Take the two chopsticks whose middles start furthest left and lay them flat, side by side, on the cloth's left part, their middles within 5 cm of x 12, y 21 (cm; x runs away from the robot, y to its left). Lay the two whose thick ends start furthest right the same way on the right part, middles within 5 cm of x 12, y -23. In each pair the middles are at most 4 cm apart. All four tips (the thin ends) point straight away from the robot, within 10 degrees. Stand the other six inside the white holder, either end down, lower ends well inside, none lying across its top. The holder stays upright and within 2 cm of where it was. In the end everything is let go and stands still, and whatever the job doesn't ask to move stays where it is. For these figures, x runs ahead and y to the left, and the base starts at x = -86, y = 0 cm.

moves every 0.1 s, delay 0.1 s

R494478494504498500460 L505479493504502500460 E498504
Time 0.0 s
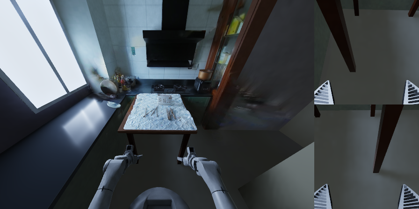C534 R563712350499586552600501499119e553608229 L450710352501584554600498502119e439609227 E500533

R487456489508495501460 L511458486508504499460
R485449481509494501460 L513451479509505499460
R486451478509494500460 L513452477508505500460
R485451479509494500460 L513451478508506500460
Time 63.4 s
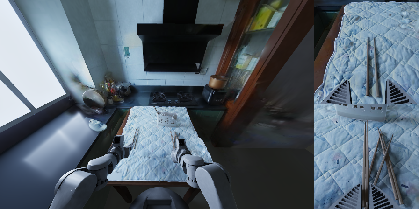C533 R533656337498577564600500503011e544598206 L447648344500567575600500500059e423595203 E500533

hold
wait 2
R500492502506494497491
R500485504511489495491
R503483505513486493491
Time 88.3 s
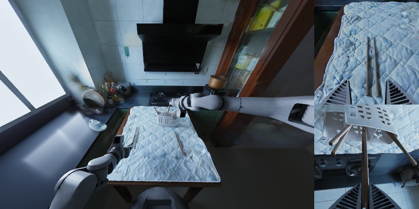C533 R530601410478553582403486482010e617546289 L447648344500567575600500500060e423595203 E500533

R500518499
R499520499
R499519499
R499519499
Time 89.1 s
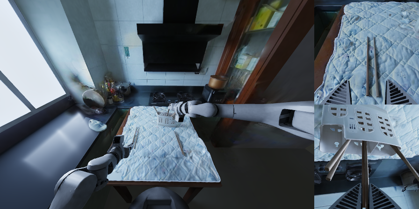C533 R528611410478553582403486482011e615550289 L447648344500567575600500500060e423595203 E500533

R501504499500500499516
R502504499
R502504498
R502505498
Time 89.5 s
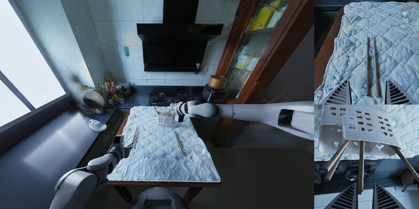C533 R528612410478553582403486482027e615550289 L447648344500567575600500500060e423595203 E500533

R501503499
R506487482
R510471466
R514464459498505507500
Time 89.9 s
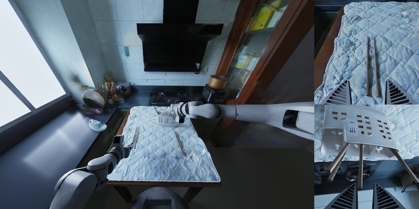C533 R529609405478554581403487482027e617549286 L447648344500567575600500500060e423595203 E500533

R515464458497509513500
R511478476493519528500
R507492494489528541500
R504499501488531545500e496523494
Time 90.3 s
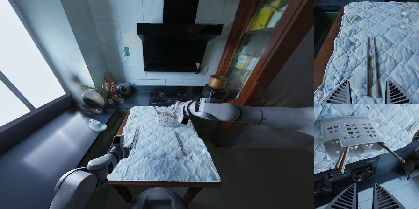C533 R533599392477554581410457504027e624547277 L447648344500567575600500500060e423595203 E500533

R501501500488531545500e493526498
R500510496487530545500
R500506497488530545500
R501504498488530545500
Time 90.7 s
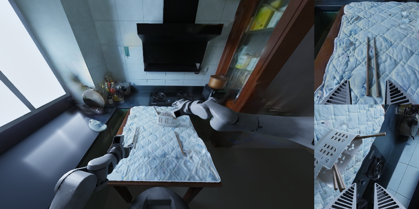C533 R534597393477554581466417545027e621557276 L447648344500567575600500500060e423595203 E500533

R500508496487530545500
R500513493485531546500
R498521490483531547500e439580482
R497525489482531549500e444564481
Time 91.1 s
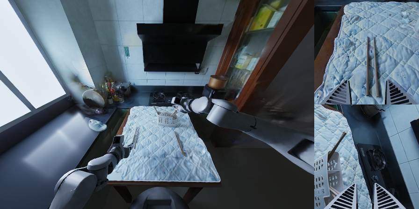C533 R535592395478551583540427555027e610573277 L447648344500567575600500500060e423595203 E500533

R495525488482531549500e448543491
R502506496489525536500e463527496
R505503496491519526500e471520496
R504505495494512516500e481513496
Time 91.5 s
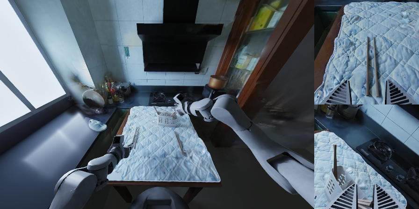C533 R533597393477553582578459548027e597587274 L447648344500567575600500500060e423595203 E500533

R502504498497505506500
R499503499
R502500501
R502498501
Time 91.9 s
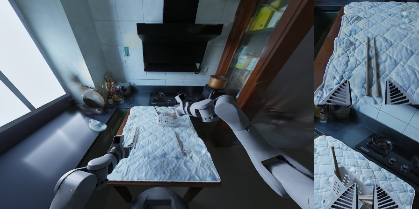C533 R533599392478554581584469544027e593589274 L447648344500567575600500500060e423595203 E500533

R501498501
R501498501
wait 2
R500503499e500502497
R497513494499501502500e496508489
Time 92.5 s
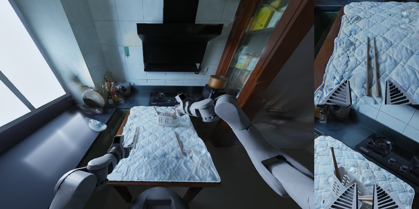C533 R534599392478554581585469544027e592591272 L447648344500567575600500500060e423595203 E500533

R492527486497501505500e489517477
R489539478495502507500e482524466
R489550470493504509500e476528455
R492557463491506510500e472527445
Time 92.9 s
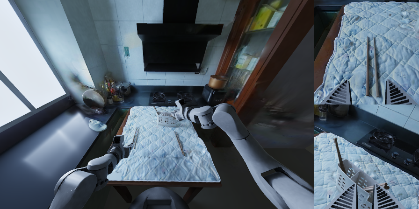C533 R533610387478556580588476542027e588596263 L447648344500567575600500500060e423595203 E500533

R497563456490507510500e470524436
R505565450490509509500e468519429
R511567443488511508500e467511426
R517565439488511507500e468503428
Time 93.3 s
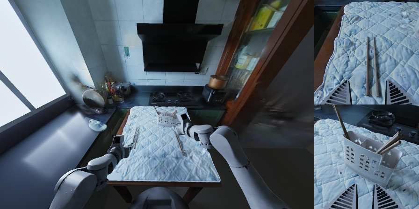C533 R536633371481563575594490532027e577604240 L447648344500567575600500500060e423595203 E500533

R522560438489511505500e470496431
R522553438489511503500e473491439
R521544444490510502500e477489451
R518531456492507501500e482489463
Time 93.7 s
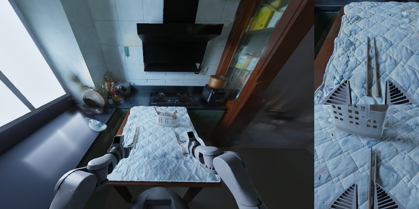C533 R546655349489573568598498517027e566604216 L447648344500567575600500500060e423595203 E500533

R510518472495504501500e489492477
R503508487e495496489
R501503496
hold
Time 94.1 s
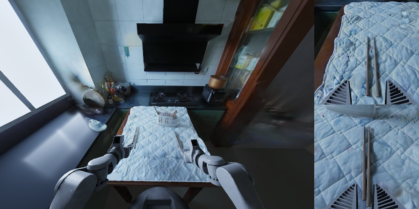C533 R550662339492577563599500512027e562601208 L447648344500567575600500500060e423595203 E500533

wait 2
R500504504
R499508508
R499509511
R498508512
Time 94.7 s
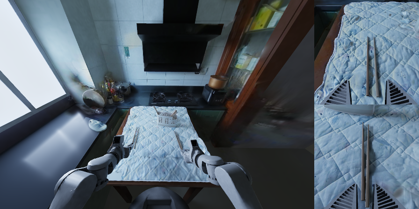C533 R551664340492577563599500512027e561602208 L447648344500567575600500500060e423595203 E500533

R498504509
R498505506
R498507505
R498506503
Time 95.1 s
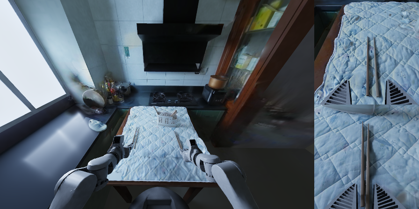C533 R551668343492577563599501512027e561602210 L447648344500567575600500500060e423595203 E500533

R499503502
R499501502501500500473
R499500501501500500473
R498500500500500500491
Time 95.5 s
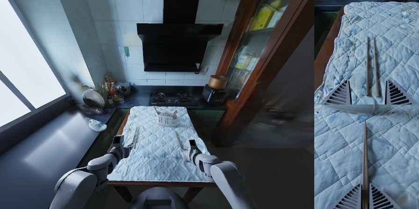C533 R551669344492577564599501511010e562602210 L447648344500567575600500500060e423595203 E500533

R499501499500500500491
R499501499500500499491e505500501
R499492500e505501503
R499484500
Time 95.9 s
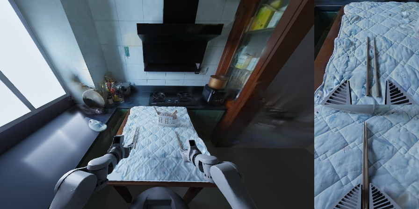C533 R550668343493577564599500511010e562602211 L447648344500567575600500500060e423595203 E500533

R500475501
R501471502
R500481502
R500493502
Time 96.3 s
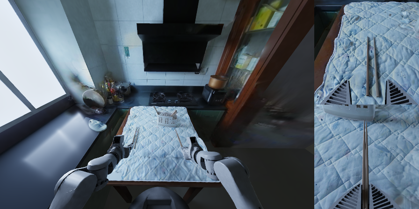C533 R550660343493577564599500512010e561603212 L447648344500567575600500500060e423595203 E500533

hold
hold
hold
hold
hold
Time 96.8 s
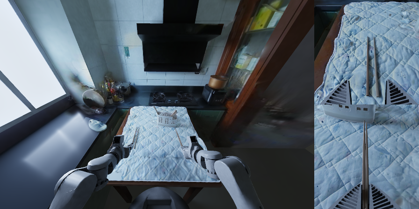C533 R550659344493577564599500512010e561603213 L447648344500567575600500500060e423595203 E500533

hold
hold
R505501503500501500491
R509503507500503500491
R510505509500503501491
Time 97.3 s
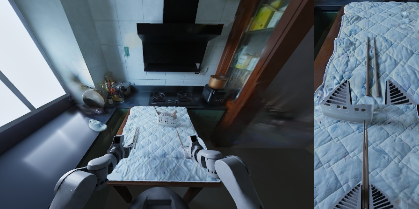C533 R552660345494577564600500510010e561603214 L447648344500567575600500500060e423595203 E500533

R510504510500503501491
R509503510500503500491
R507503509
R509504508501503500491e506501505
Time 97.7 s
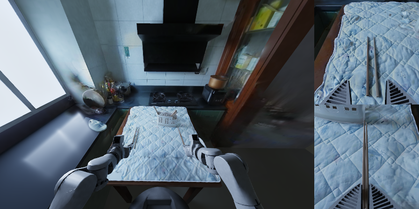C533 R556661348496577564600500506010e560604217 L447648344500567575600500500060e423595203 E500533

R510504509501503500491e506501505
R514504510500503500491
R512503511500503500491
R509504510501503500491
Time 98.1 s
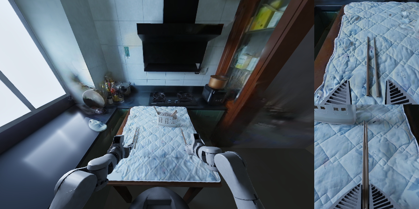C533 R560663351499577564600500502010e561605219 L447648344500567575600500500060e423595203 E500533

R508504508
R506507505
R502511503
R500511501e510500499
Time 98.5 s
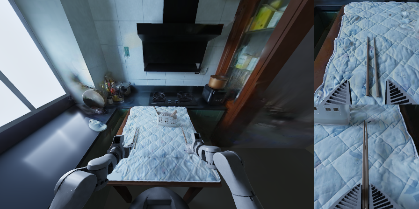C533 R563665354500576565600500500010e562605221 L447648344500567575600500500060e423595203 E500533

R499509499e510500499
R501506499
R499504499499500500514
R499503499499500500514
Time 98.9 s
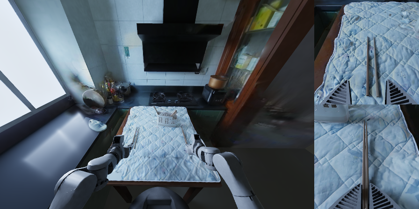C533 R563668354501576565600500500010e564605220 L447648344500567575600500500060e423595203 E500533

R498502499500500500512
R499501499
hold
hold
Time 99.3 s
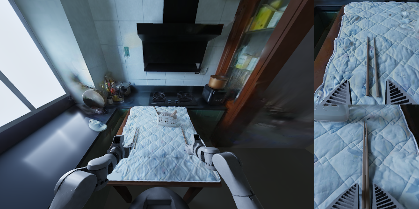C533 R563668354501576564600500499021e564605220 L447648344500567575600500500060e423595203 E500533

hold
R499477494
R499454488
R499450474508500501540
R498455464516500501540e526470415
R501479471510500500521e524475437
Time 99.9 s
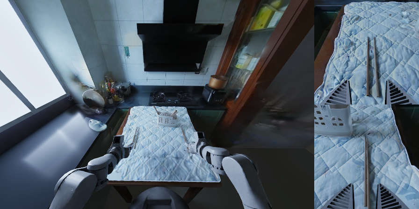C533 R563651348500570571600501499049e563603213 L447648344500567575600500500060e423595203 E500533

R501499484
R500502496
hold
hold
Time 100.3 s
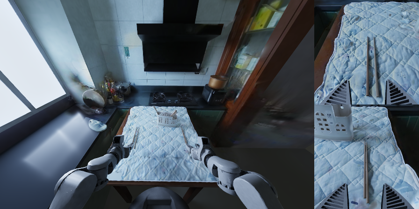C533 R563648342500567574600501499059e568597199 L447648344500567575600500500060e423595203 E500533

hold
hold
hold
hold
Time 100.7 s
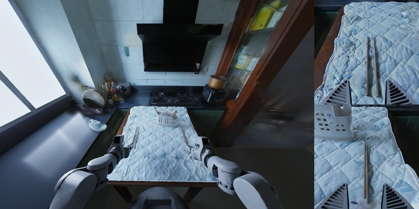C533 R563648342500567575600501499059e569597199 L447648344500567575600500500060e423595203 E500533

hold
hold
hold
hold
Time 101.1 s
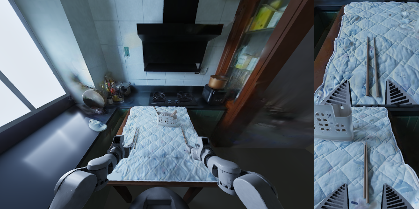C533 R563648342500567575600501499059e569597199 L447648344500567575600500500060e423595203 E500533

hold
hold
hold
hold
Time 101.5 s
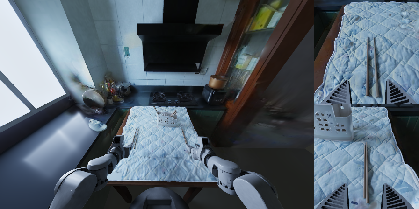C533 R563648342500567575600501499059e569597199 L447648344500567575600500500060e423595203 E500533

done
